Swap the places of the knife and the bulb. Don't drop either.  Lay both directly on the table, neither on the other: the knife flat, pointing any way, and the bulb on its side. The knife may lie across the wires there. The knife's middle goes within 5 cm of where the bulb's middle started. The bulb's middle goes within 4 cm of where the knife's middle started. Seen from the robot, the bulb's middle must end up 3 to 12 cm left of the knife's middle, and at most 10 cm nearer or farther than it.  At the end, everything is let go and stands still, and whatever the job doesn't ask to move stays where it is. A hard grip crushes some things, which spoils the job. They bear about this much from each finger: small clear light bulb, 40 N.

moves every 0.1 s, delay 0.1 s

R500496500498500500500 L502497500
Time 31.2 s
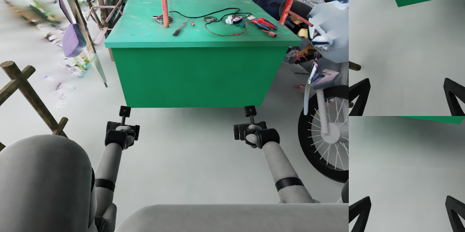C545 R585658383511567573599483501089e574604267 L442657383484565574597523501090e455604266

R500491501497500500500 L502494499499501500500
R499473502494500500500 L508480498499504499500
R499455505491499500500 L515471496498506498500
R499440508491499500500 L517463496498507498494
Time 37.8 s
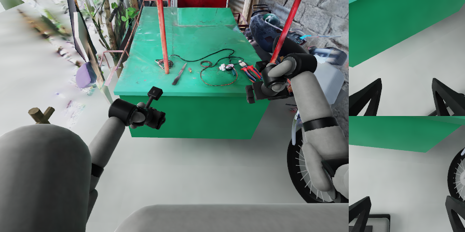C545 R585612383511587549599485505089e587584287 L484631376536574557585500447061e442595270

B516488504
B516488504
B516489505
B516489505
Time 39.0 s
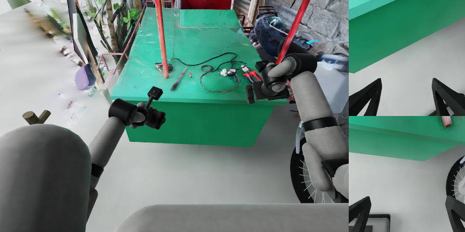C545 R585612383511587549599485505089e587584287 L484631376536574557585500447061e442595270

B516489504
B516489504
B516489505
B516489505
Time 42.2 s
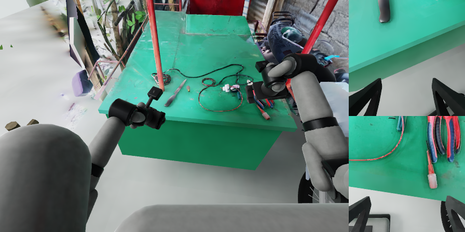C545 R585612383511587549599485505089e587584287 L484631376536574557585500447061e442595270

B517489504
B517489505
B517489505
B516489505
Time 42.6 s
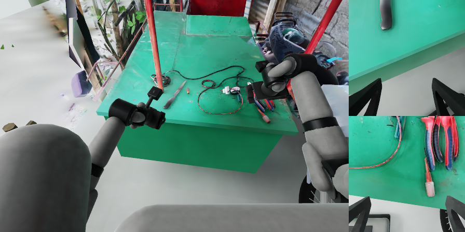C545 R585612383511587549599485505089e587584287 L484631376536574557585500447061e442595270

B516488505
B516488505
B516488504
B516488504
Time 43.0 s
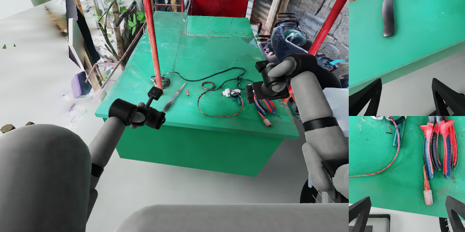C545 R585612383511587549599485505089e587584287 L484631376536574557585500447061e442595270

B516489505
B516489505
B516489504
B516489504
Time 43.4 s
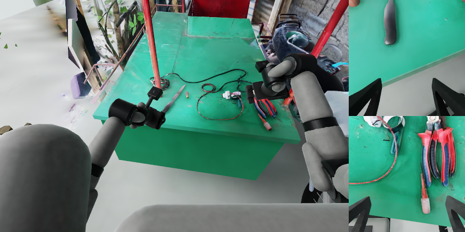C545 R585612383511587549599485505089e587584287 L484631376536574557585500447061e442595270

B516488505
B516488505
B516488505
B517489505
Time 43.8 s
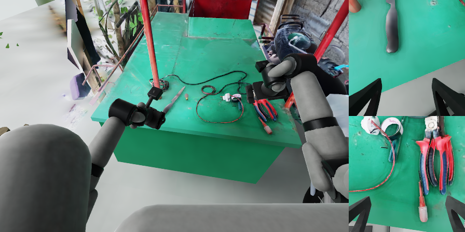C545 R585612383511587549599485505089e587584288 L484631376536574557585500447061e442595270

B517489504
B516489504
B516488505
B516488505
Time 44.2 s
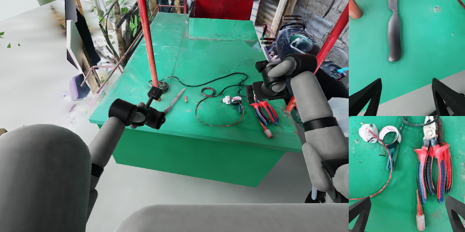C545 R585612383511587549599485505089e587584288 L484631376536574557585500447061e442595270

B516488505
B516489504
B516489504
B516489504
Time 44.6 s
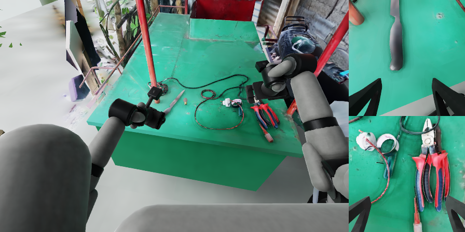C545 R585612383511587549599485505089e587584288 L484631376536574557585500447061e442595270

B516489505
B516488505
B516488505
B516488505
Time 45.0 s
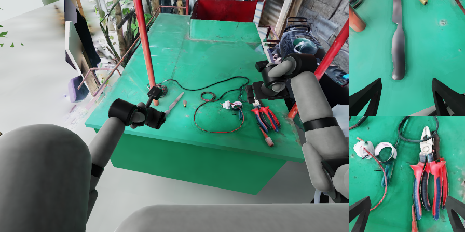C545 R585612383511587549599485505089e587584287 L484631376536574557585500447061e442595270

B516488504
B516489505
B516489505
B516489504
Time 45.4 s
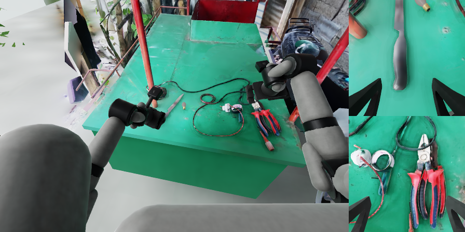C545 R585612383511587549599485505089e587584288 L484631376536574557585500447061e442595270

B516489505
B516488505
B516488505
B516488504
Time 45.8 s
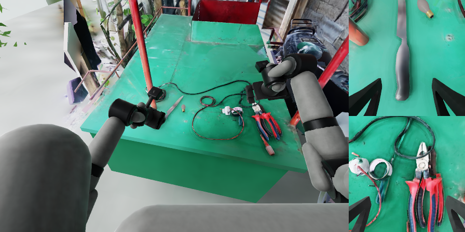C545 R585612383511587549599485505089e587584287 L484631376536574557585500447061e442595270

B516488504
B516489504
B516489505
B516489505
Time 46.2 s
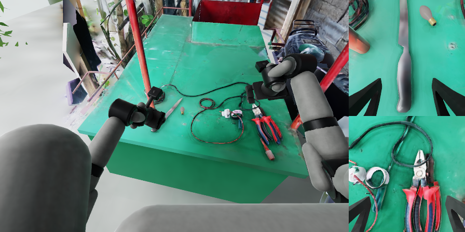C545 R585612383511587549599485505089e587584288 L484631376536574557585500447061e442595270

B516488505
B516488505
B516488504
B516489504
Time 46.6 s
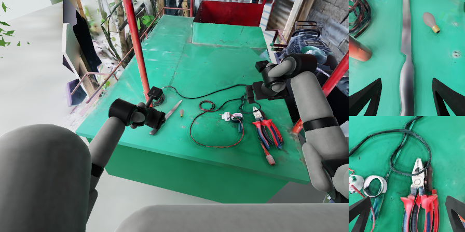C545 R585612383511587549599485505089e587584287 L484631376536574557585500447061e442595270

B516489504
B512491503
B508494502
B504496501
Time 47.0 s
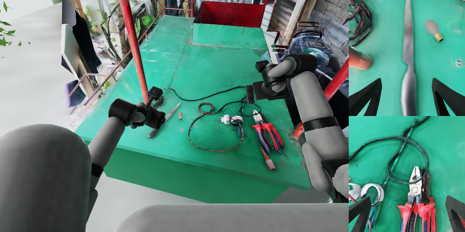C545 R585612383511587549599485505089e587584287 L484631376536574557585500447061e442595270

hold
hold
hold
L500504498497501501492
L499509496495502503492
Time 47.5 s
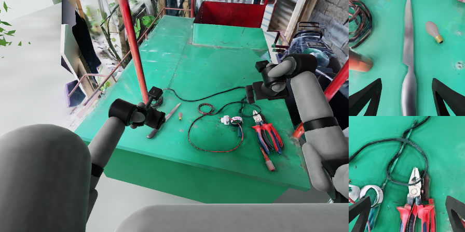C545 R585612383511587549599485505089e587584287 L484631376536574557585499447059e442595270

L499516495495502503488
L498514498497501502492
L498514499
L501510500499501501500
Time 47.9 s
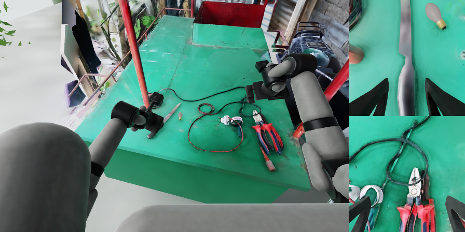C545 R585612383511587549599485505089e587584287 L484638373535578552584498446044e441594271

L501508500
L501506500499501501500
L501502501
L502503501
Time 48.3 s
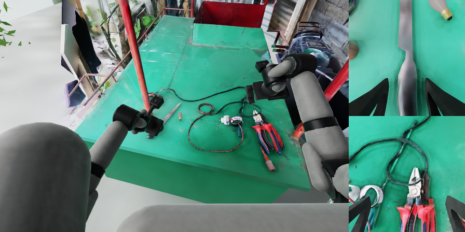C545 R585612383511587549599485505089e587584288 L483642373534580550584499446044e442594271

L501503502
L501505502
L502503501
L502502500500500500492
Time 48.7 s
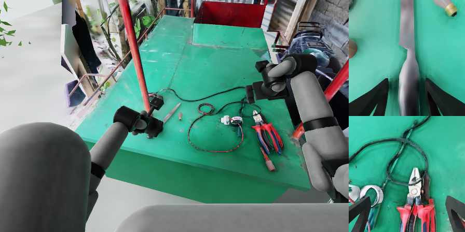C545 R585612383511587549599485505089e587584287 L483643373533580550584499446044e442594271

L502501500500500500492
L503500500500501500485
L503500500500501500485
L502500500500500500485
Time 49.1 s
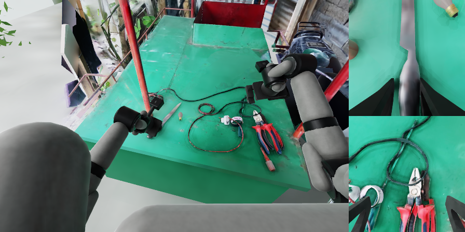C545 R585612383511587549599485505089e587584287 L483644374533580551584500445026e442594271

L501500500500500500487
L501500500500500500492
L500500500500500500492
L500500500499500500492
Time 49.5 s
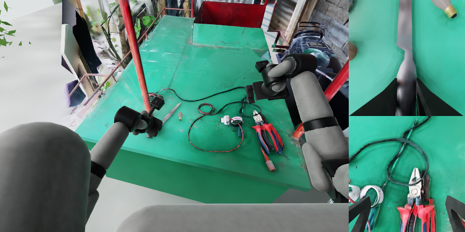C545 R585612383511587549599485505089e587584287 L483644374533579551584500445022e442594271

hold
hold
hold
hold
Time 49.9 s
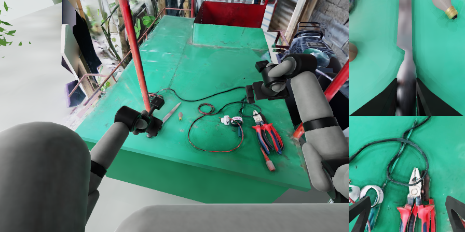C545 R585612383511587549599485505089e587584288 L483644374533579551584500445022e442594271

L500491499
L501482499
L503470500
L505462503502499499490
L515469504503495500490
